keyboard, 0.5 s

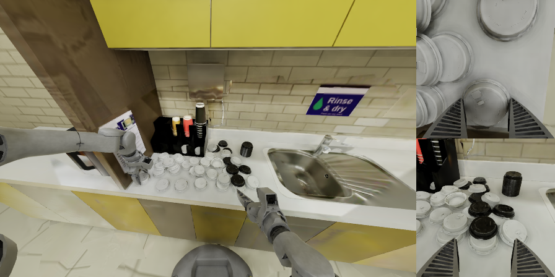R 190 541 319, -4 53 85, 100 0 5, 88. L -406 626 462, -13 98 14, -13 12 -98, 71. Base. Camera 647, 0 58 81, 100 0 0

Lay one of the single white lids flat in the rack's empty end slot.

L> d18 r65 s5 k1 q2 x4 B 0 0 0.1
